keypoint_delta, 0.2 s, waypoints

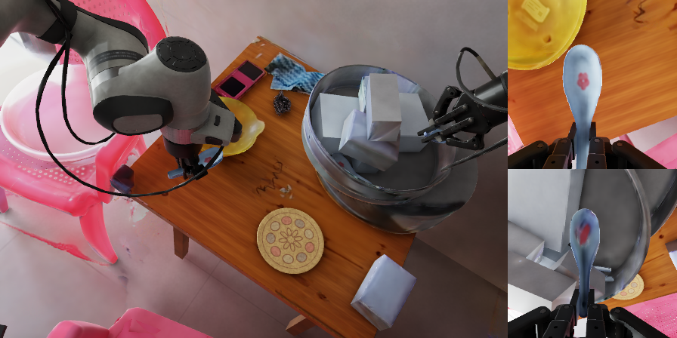R 438 571 439, -43 90 5, 32 20 -93, 12. L -29 752 418, 4 100 2, 60 -1 -80, 16. Camera 864, 14 86 50, 99 -16 0

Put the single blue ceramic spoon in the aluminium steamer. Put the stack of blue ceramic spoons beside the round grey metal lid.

R519526514504502490497497512 L537528475490500512512500491
